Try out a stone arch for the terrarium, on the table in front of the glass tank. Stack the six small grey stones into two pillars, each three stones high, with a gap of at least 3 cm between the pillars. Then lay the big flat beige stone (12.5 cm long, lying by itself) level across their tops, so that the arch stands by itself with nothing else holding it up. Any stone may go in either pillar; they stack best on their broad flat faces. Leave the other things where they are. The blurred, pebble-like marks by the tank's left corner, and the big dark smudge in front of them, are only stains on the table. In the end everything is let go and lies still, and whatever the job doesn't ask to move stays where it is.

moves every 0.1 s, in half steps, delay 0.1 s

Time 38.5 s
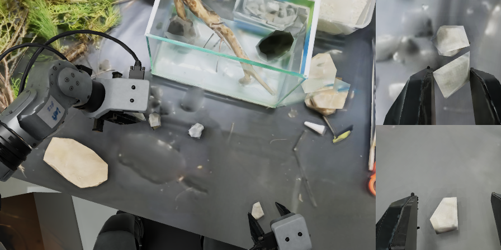C579 R544669245473563572593500536045e549619170 L490668287557582494492499400021e440620250

hold
hold
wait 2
L510500500
L522502497
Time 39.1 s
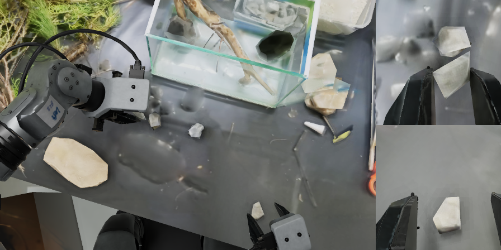C579 R543669245472564572593500536045e549619170 L490667287557582494491499400021e440620250

L530504495
L532506492
R498512498500500500493 L526510495
R498522498500500500493 L520514495
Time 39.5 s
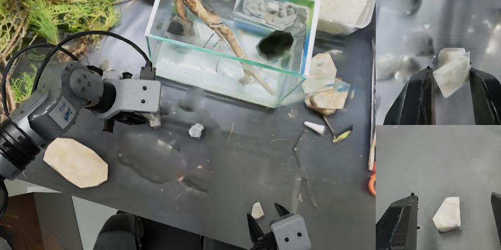C579 R543669245472563572593501536043e549619170 L495668286558581494491499400021e442621251

R498530498502500498495 L512516497
R498532498 L504520498
R498532498 L500518498
R500532500 L500514496
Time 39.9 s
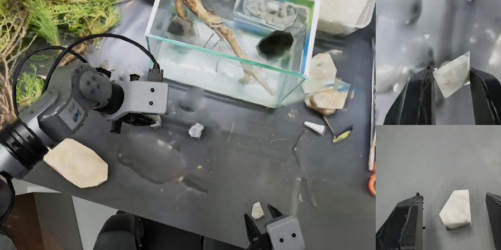C579 R542674245471563572593501536039e548621171 L497669287557582495492500400021e443622252

R500528500 L500510496
R502526500 L500510496
R502516500 L500508496
R502508502 L500508494
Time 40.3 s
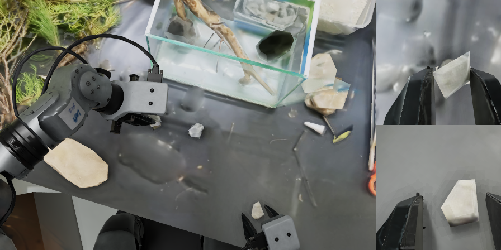C579 R542678244471563572593501536039e548623172 L497670287557582495491500400021e443622252

R502502502500500498461 L500506496
R502502502500500498461 L502504498
R502502500500500498476 L502502500500500502522
R502502500500500498479 L500500500500500500522
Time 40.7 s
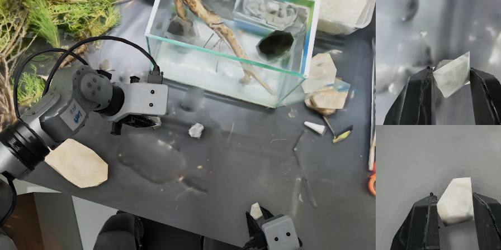C579 R542678245472563572593501536021e548623172 L497671286557582494491499400024e443622251

R500502500500500498479 L498500500500500500518
R500502500500500498479
R500490502 L492490500
R500478502 L486480501
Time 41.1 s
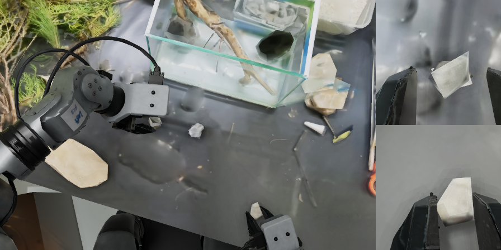C579 R542678245472563572593500536021e548623172 L497671286557582495491499400042e443622251

R496470506 L484474499
R495470512500498500490 L486472495
R491474518500492500490 L484476491500504500500
R487478521500488502490 L481480487500506502500
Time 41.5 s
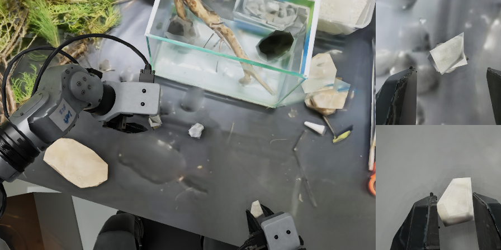C579 R541674246472564572593499537021e548623172 L493667286556583495491499400042e440620250

R483482525500488502490 L479486485502510502500
R481486525500488502490 L479488483502512502500
R481490525500488502490 L479494479502514502508
R479492523500486502490 L479500477500514504508
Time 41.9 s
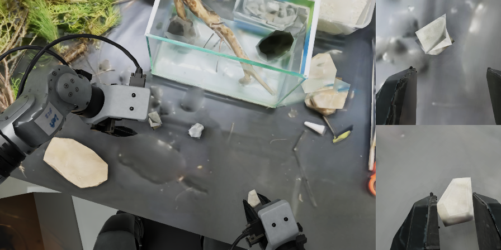C579 R539671251467563570590499543021e551626175 L489665283554584492486500401045e437618248

R479494523500486500490 L477502475500514504511
R479492523498486500490 L477502477500514504507
R479492523498486500490 L477504475500514504510
R479492523498486500490 L479504475500514504507
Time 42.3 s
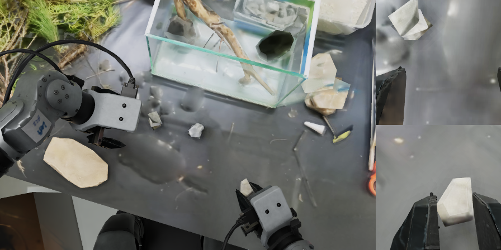C579 R535670256461563567587500550021e554630180 L484666279552585489478500402058e434617246

R479494521500486502490 L477504475500512504511
R479494523500486502490 L477504475500512504507
R481494523500486500490 L475504475500512506510
R481498521498486500490 L477504475502514504507
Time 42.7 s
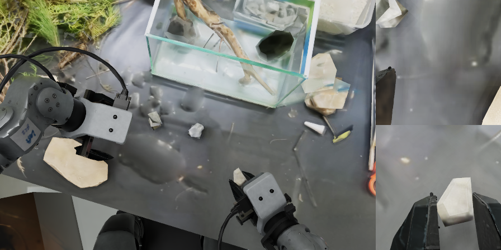C579 R532669261456563564582500557021e557634187 L480666276548586486472500404071e432615244

R481496521498486500490 L475504475502514504509
R479496523498486500490 L477504475500514504506
R481496523498486500490 L477504477500514504500e489502483
R481496521498486502490 L477504477500512504500e489502483
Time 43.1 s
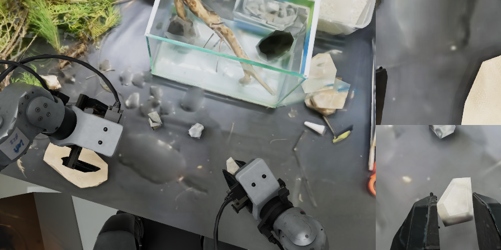C579 R529669265452563561578499563021e559637193 L476667271545588482464499407079e430614241

R487498513498490502490 L483500487502508502500
R487498513498492502490 L486498491504508504500
R487496515498490500490 L485502485502508502500
R487494517500490500490 L483502485500508504500
